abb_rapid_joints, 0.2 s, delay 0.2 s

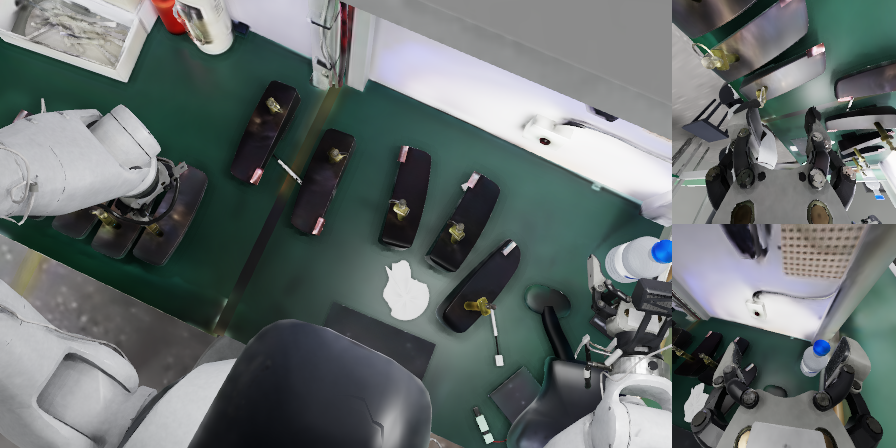R joints -86 -76 121 -128 -50 -26 60, 458 -347 270, 94 24 -25, 25 -97 -1, 120. L joints 105 60 -78 -127 -127 31 -5, 270 353 165, -4 2 -100, 92 -38 -4, 57. Camera 187 2 1227, 15 7 -99, 41 -91 0
T_ROB_R: MoveAbsJ [-86.3,-76.4,121.2,-127.6,-49.6,-25.7,59.5], vmax, fine, tool0;
T_ROB_R: g_MoveTo 120.2;
T_ROB_L: MoveAbsJ [104.9,59.6,-78.1,-126.8,-126.9,30.9,-5.4], vmax, fine, tool0;
T_ROB_L: g_MoveTo 57.1;

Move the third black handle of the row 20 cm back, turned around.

T_ROB_L: MoveAbsJ [101.6,58.2,-73.9,-130.4,-124.9,30.6,-4.3], vmax, fine, tool0;
T_ROB_L: g_MoveTo 57.7;
